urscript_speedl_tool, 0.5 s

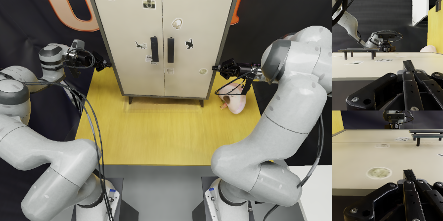R 234 729 711, -98 3 17, -3 -100 1, 0. L -303 734 744, 95 4 -30, -4 100 0, 0. Camera 1139, -1 85 53, 100 1 0

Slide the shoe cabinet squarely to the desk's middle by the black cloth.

speedl(in_tool([0.000, -0.001, 0.001, 0.00, 0.00, 0.00]), a=5) # right
rq_move(255) # right
speedl(in_tool([-0.019, -0.008, 0.010, 0.01, -0.03, 0.02]), a=5) # left
rq_move(255) # left
